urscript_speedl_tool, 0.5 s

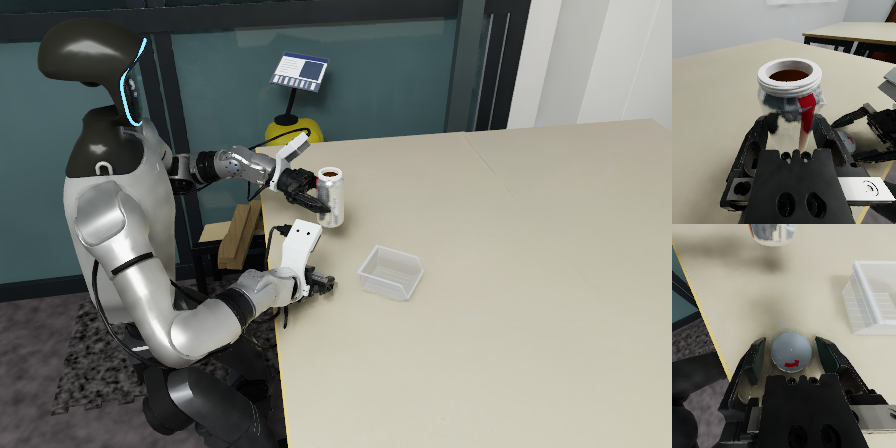R -39 675 793, 34 52 79, 91 1 -41, 65. L -7 575 898, 87 19 -45, -46 -1 -89, 52. Camera 689, 0 57 82, 100 0 0

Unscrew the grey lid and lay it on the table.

speedl(in_tool([0.121, 0.031, -0.061, -0.08, -0.19, -0.04]), a=5) # right
rq_move(54) # right
speedl(in_tool([0.000, 0.000, 0.000, 0.00, 0.00, 0.00]), a=5) # left
rq_move(219) # left
